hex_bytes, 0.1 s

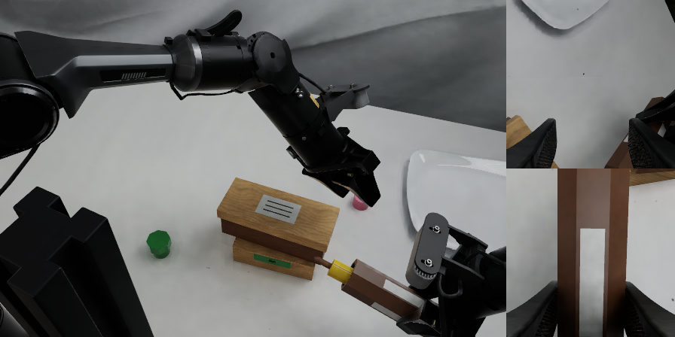R 199 501 248, -41 89 20, 46 1 89, 42. L 139 433 381, 61 76 -20, 44 -54 -72, 50. Camera 616, 0 72 70, 100 0 0

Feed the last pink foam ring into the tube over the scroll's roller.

800800800800800800B088567D98167E58106B3749
